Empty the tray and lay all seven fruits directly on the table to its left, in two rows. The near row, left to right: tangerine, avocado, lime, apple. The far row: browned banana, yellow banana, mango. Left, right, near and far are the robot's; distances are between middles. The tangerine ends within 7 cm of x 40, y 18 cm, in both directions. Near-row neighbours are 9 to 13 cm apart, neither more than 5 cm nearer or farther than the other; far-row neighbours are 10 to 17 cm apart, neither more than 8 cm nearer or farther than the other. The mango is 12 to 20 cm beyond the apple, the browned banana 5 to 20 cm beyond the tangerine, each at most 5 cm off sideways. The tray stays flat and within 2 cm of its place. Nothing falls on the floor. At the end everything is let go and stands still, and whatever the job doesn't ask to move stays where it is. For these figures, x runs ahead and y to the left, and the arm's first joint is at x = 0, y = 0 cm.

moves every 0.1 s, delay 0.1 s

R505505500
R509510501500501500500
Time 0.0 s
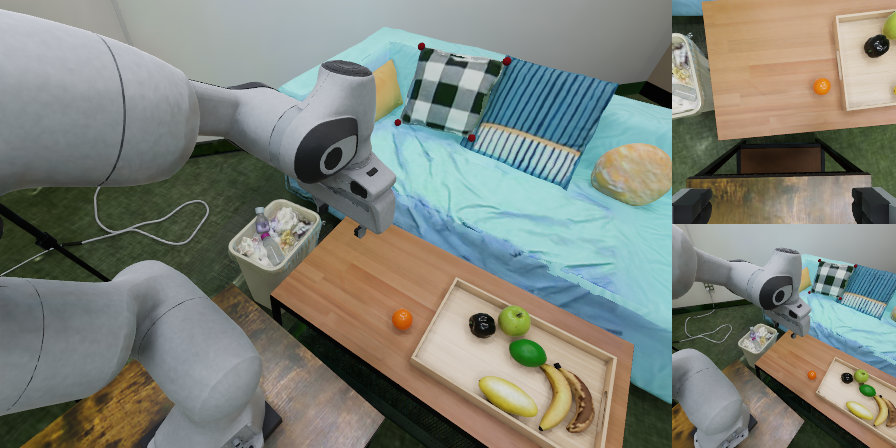C546 R505625367500600499575500434078e431537280

R522526502500504500500
R535542501499506501500
R547562501498510501500
R555576501497512502500
R558584502497514502500
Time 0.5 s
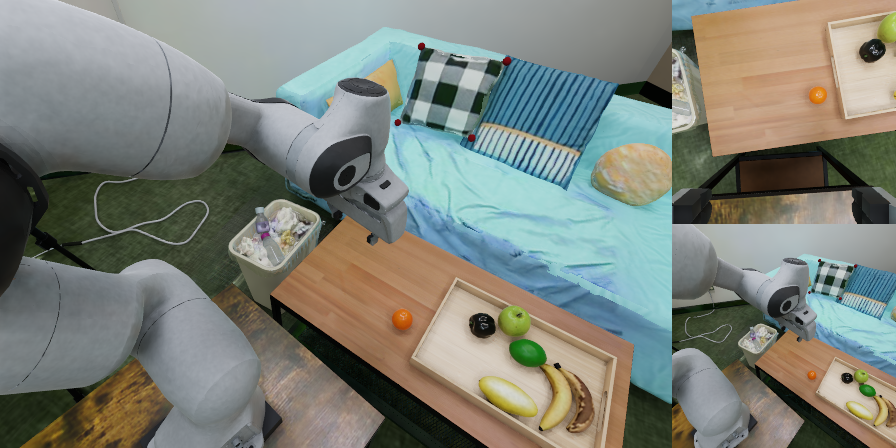C546 R514633368501600503571501429078e438535288

R558586502496515502500
R557586504496517502500
R556585507496518502500
R553586508497518502500
R550589508497518502500
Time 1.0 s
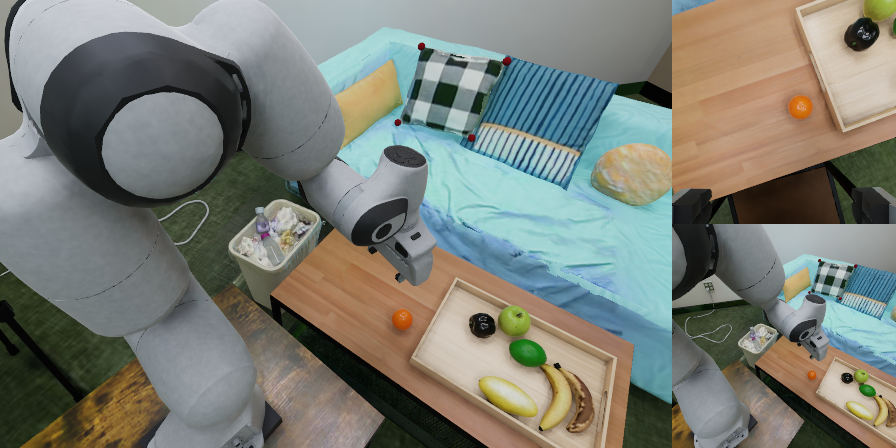C546 R534664368501600502554501416078e466535315

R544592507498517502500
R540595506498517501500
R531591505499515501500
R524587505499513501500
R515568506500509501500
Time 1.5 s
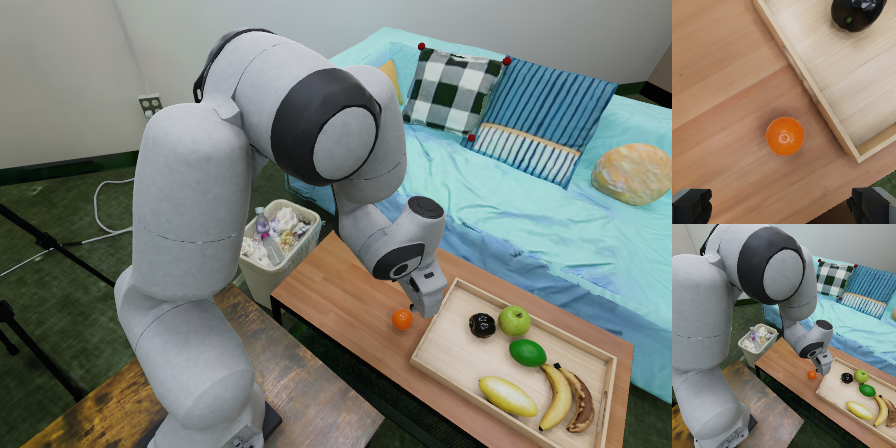C546 R547695369501600500538499407078e491549335

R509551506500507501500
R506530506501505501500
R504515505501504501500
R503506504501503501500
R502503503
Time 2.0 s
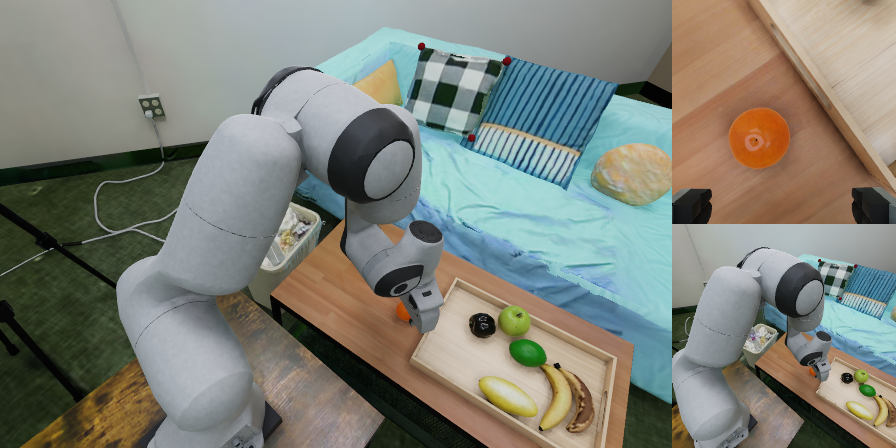C546 R549707370500600499534499406078e500559342

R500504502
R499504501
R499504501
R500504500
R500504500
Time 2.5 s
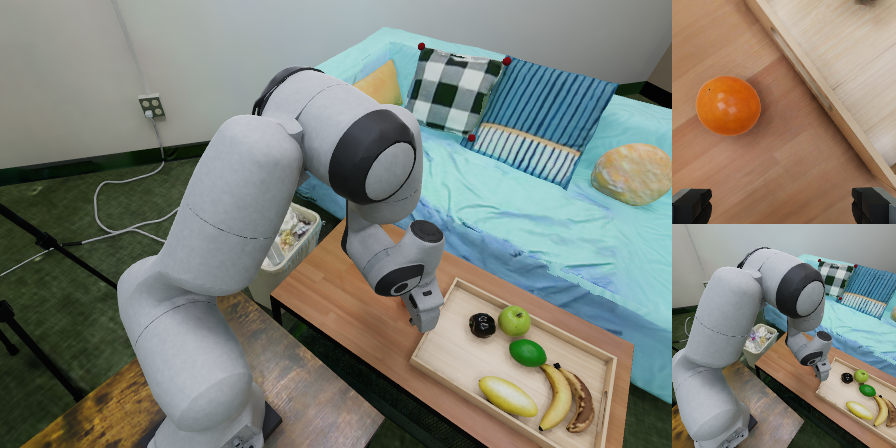C546 R549707370500600500533500405078e501560342

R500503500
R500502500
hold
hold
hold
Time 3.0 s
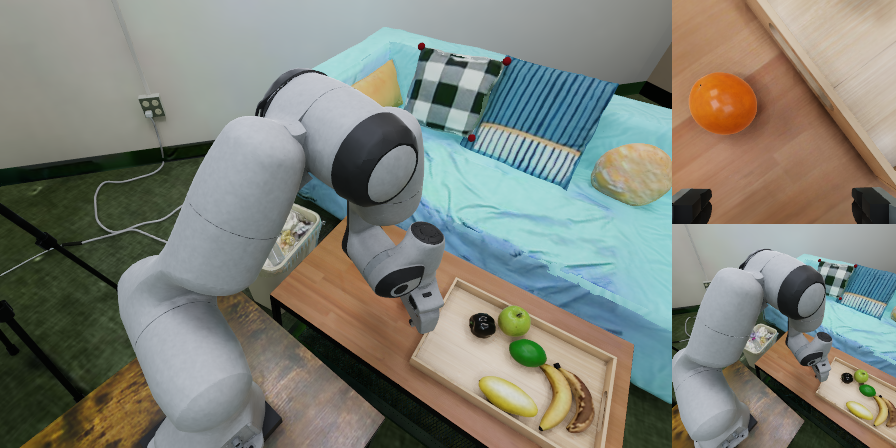C546 R549708370499600500532500405078e501560342

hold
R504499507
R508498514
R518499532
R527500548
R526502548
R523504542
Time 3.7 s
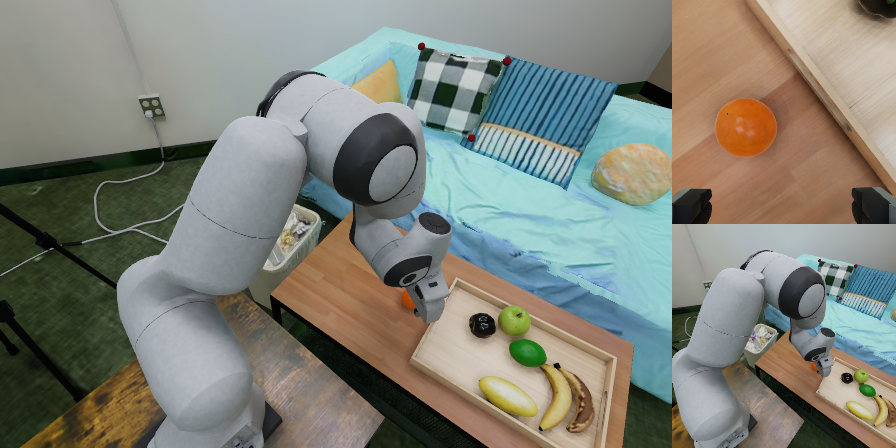C546 R554706379498600501532501405078e501562343

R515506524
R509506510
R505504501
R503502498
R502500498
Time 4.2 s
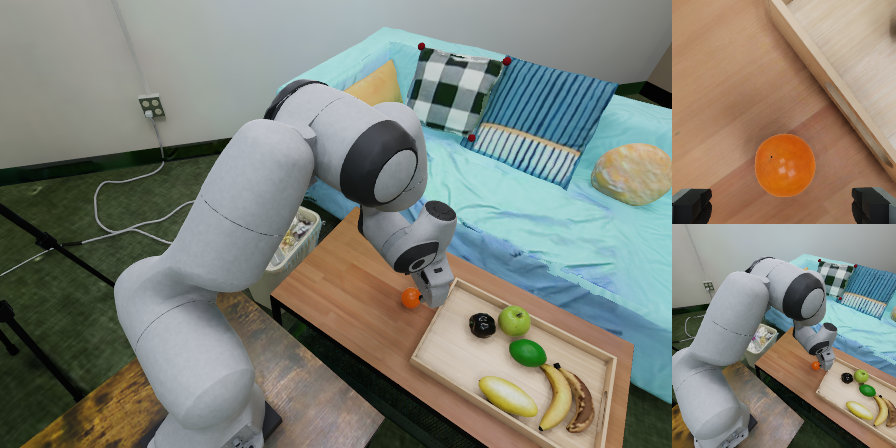C546 R558708387498600501532502405078e502566347

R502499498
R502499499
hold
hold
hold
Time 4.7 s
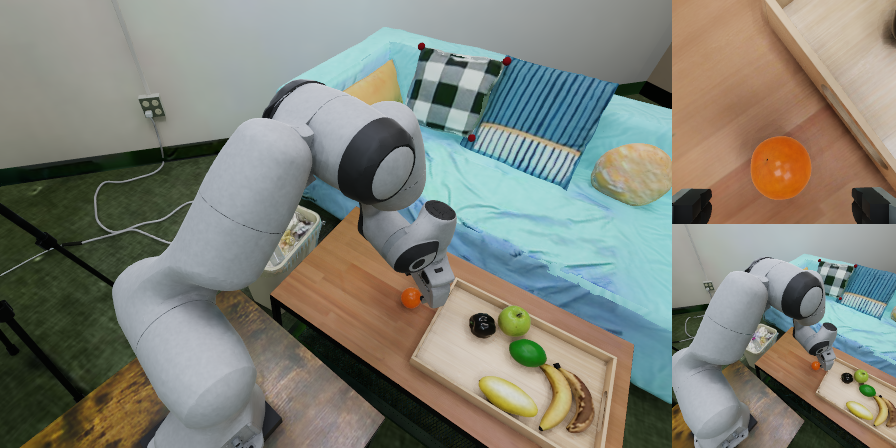C546 R559707387499600500532500405078e502566348

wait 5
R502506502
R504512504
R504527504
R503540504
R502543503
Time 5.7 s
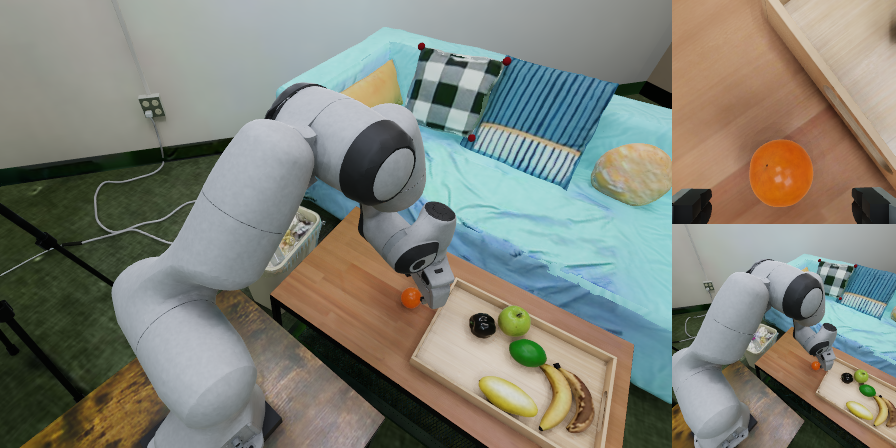C546 R559710387499600499532500405078e503568349

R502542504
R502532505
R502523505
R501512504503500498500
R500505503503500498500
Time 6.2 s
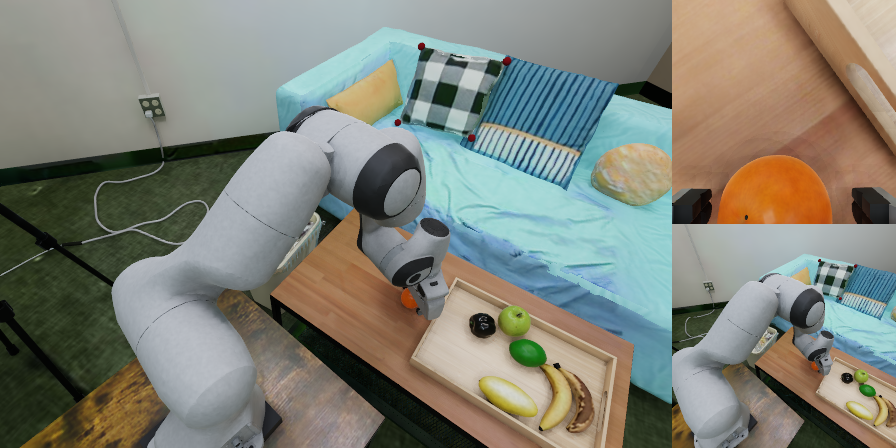C546 R559724387498600497533498406078e507578353

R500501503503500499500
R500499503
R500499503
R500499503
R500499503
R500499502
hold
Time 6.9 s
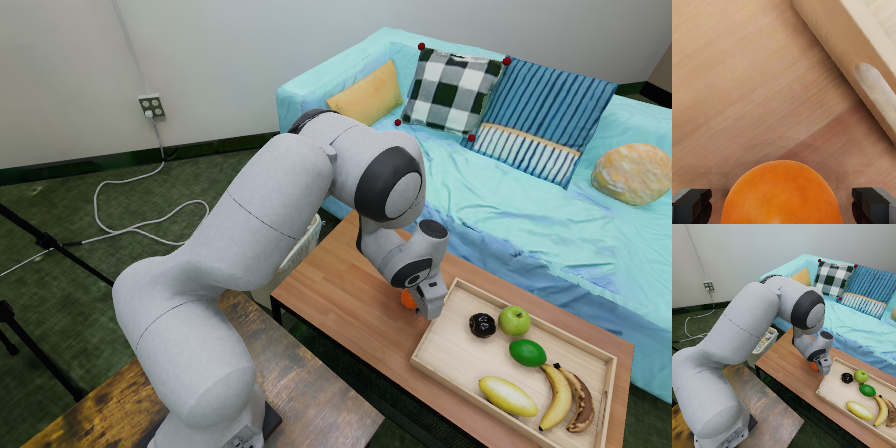C546 R559724388499600499533500405078e507579353

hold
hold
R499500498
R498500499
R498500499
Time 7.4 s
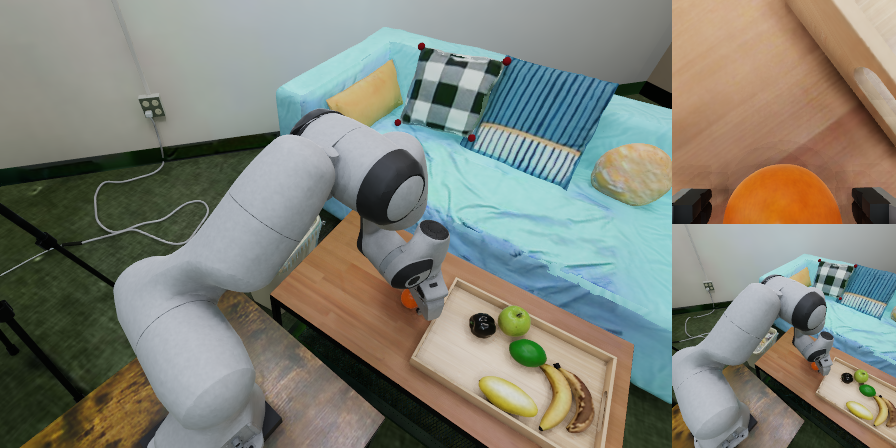C546 R559724388499600500532501405078e508579352

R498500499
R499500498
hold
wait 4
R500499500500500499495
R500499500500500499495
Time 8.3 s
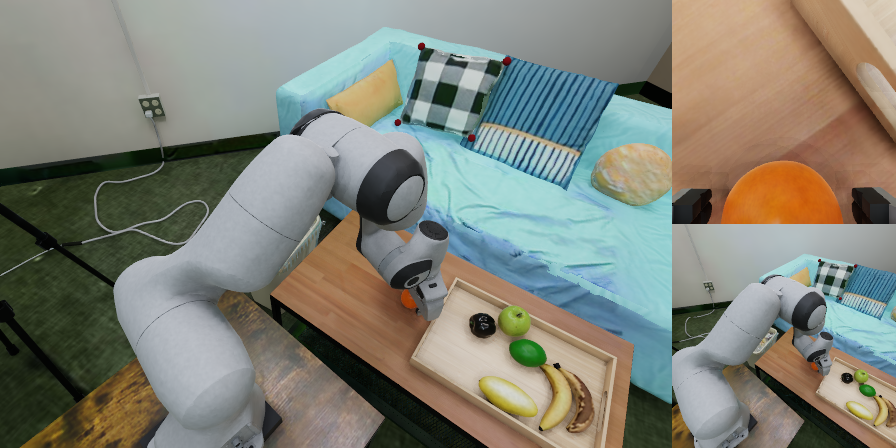C546 R559724388499600500533500406075e508579352

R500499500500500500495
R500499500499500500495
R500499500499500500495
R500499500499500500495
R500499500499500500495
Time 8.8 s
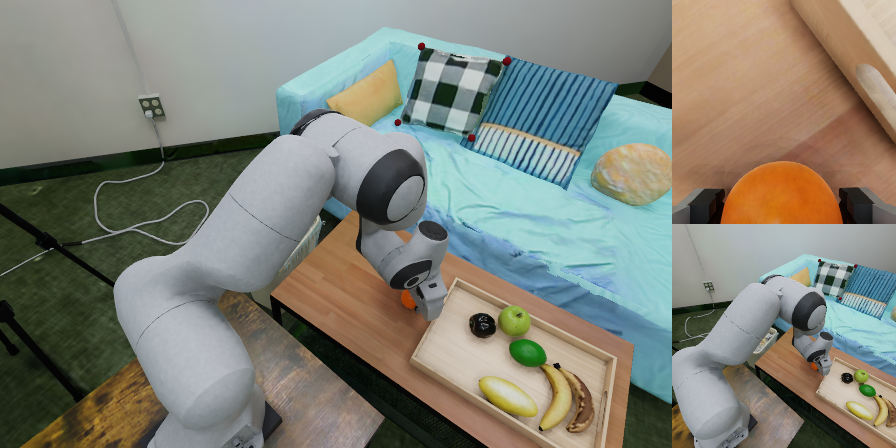C546 R559724388500600500533500406059e508579352

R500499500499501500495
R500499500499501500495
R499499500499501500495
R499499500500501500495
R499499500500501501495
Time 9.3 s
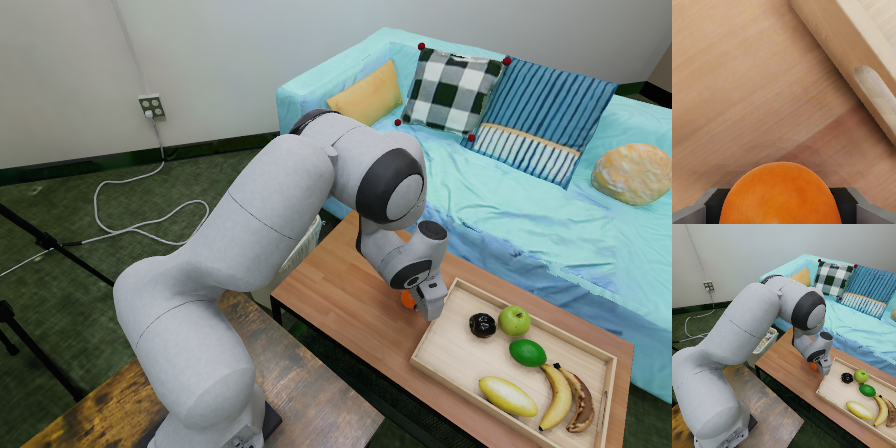C546 R559724388500600500533500406049e507579353

R499500500500501501495
R499500500500501501495
R500499500500501500495
R500499500500501500495
R500499500500501500508
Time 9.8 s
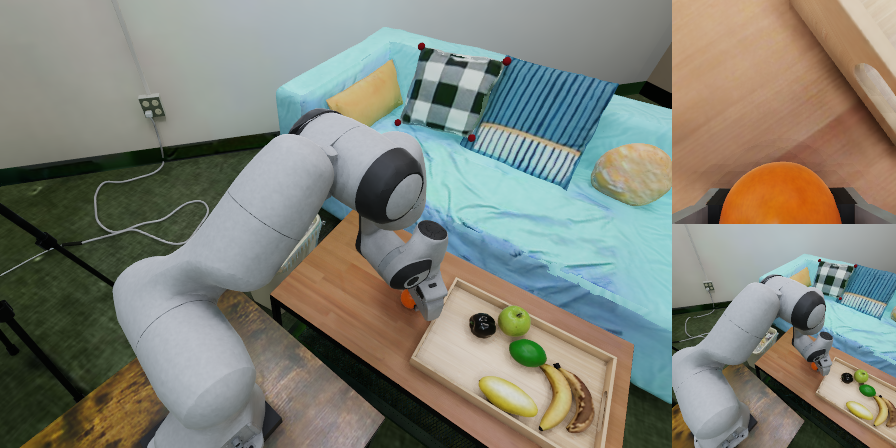C546 R559724387500600500533500406048e507579353

R500492500
R500485501
R485476505
R470468508
R444470514
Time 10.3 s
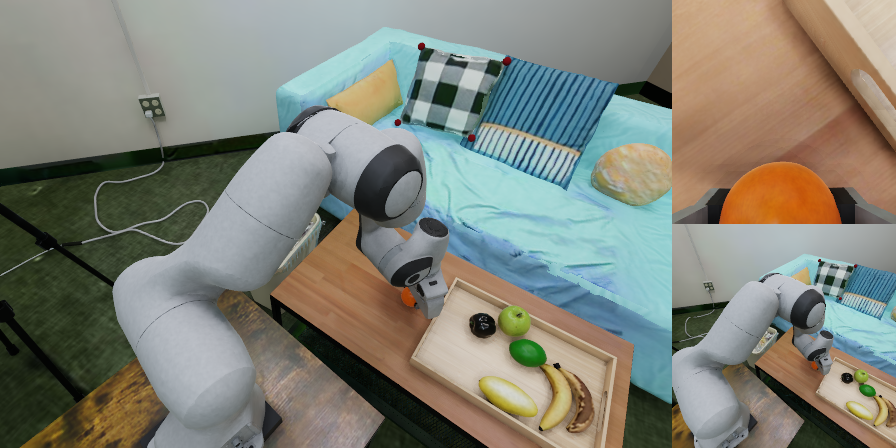C546 R557720389500600500532500405048e504576353

R425475518
R413482521
R410488521
R411493520
R414495520
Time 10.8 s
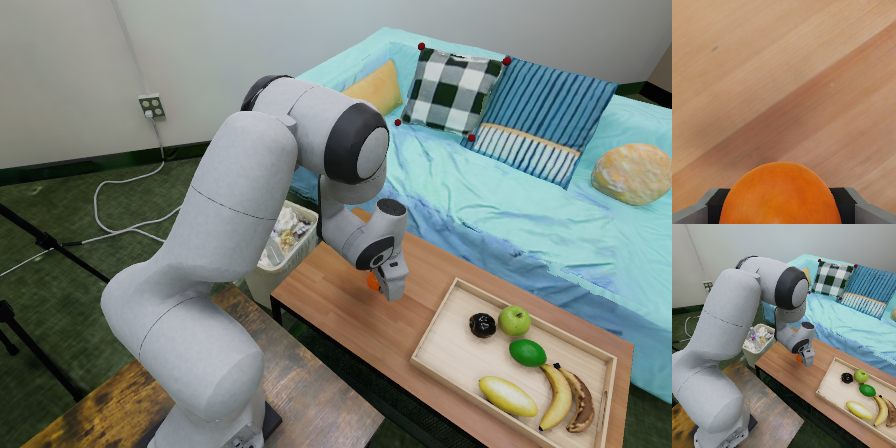C546 R530715397499600498533499406048e492567358

R417496521
R418497522
R421499524
R424502525
R440508521
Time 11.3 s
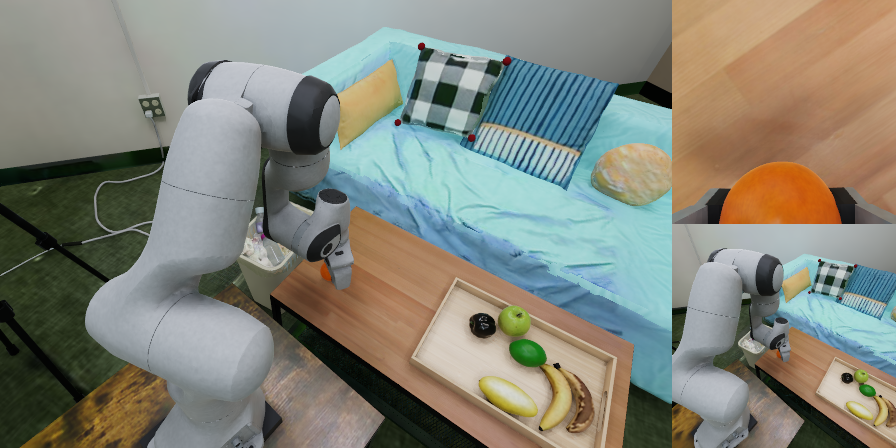C546 R495716406499600497533498406048e474565366

R455514517503501499500
R477520510503501499500
R493526504
R503527503
R505525504
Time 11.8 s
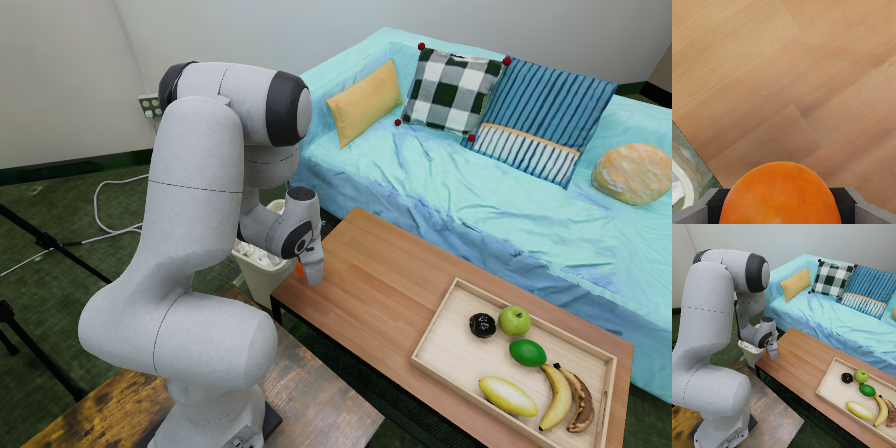C546 R482718409499600498533498406048e466567370

R504519506
R503514505
R502510506503501500530
R501509507503501500530
R501508507503501500519
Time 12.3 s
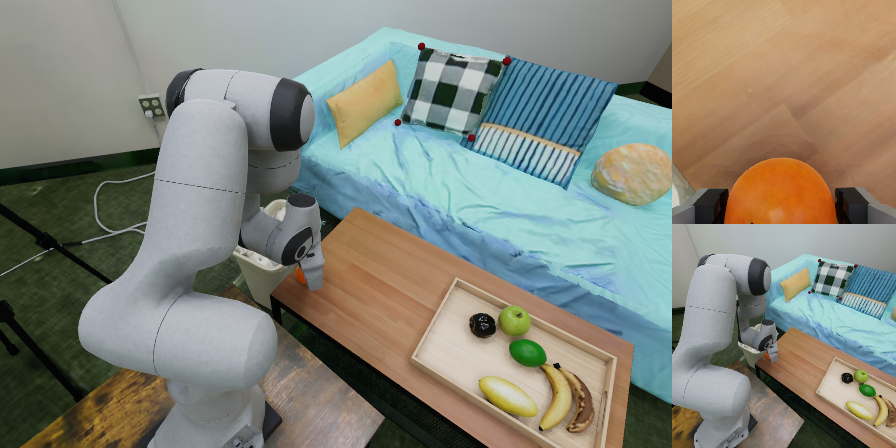C546 R483722407500600497533498406078e466570372

R501508507
R501508507
R501508507
R501508506
R502508505
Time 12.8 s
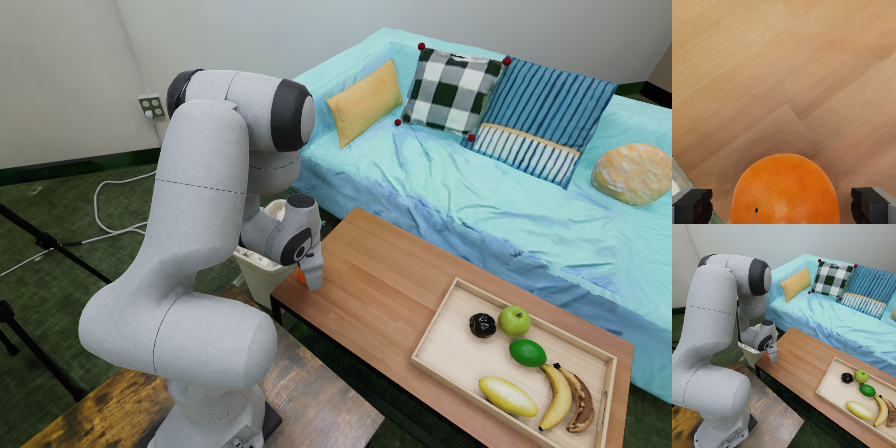C546 R482722408500600499532499405077e467570372

R503506503
R502503502
hold
R500498500
R499497500
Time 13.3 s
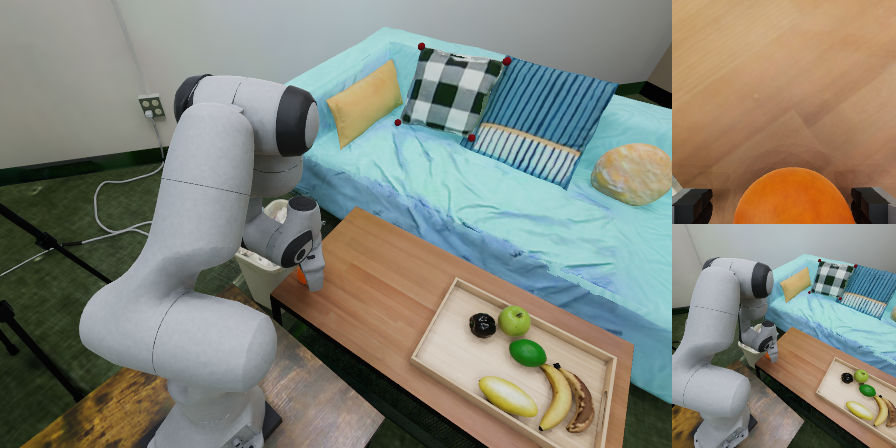C546 R483724409500600500532500405077e468573373

R499497499
R499497499
R500497499
R500497499
R500497499
R500497499
R500497499
R500497499
R500497499
R500497499
R500498498
R499499498
R499499497
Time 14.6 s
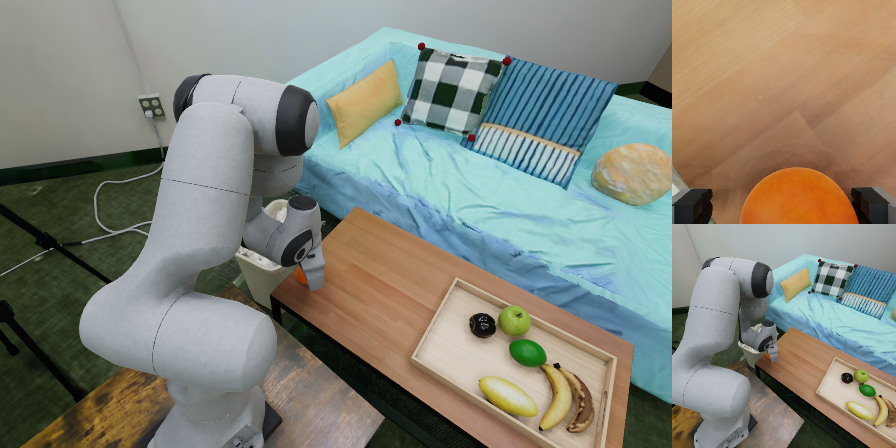C546 R483724410500600500532500405077e468572373

R499499497
R499499497
R499499498
hold
hold
hold
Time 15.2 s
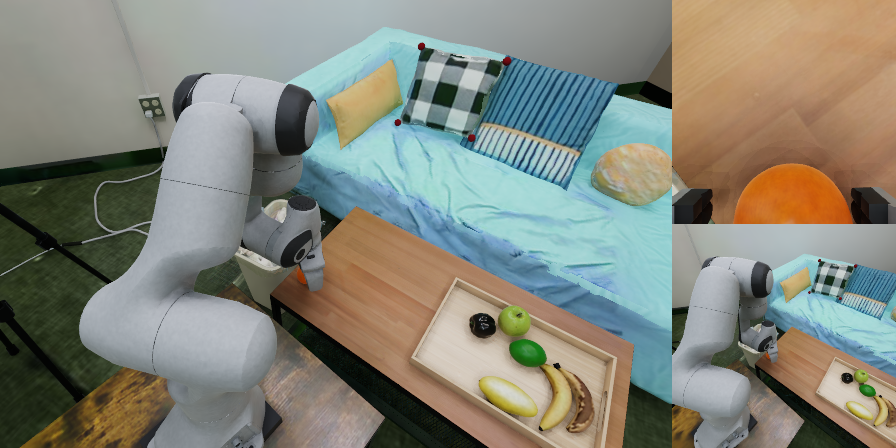C546 R483724409500600500532500405077e467570372

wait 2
R500493500
R500486500
R503465499
R507447497
R530443488
R551445478
R571460469499501500500
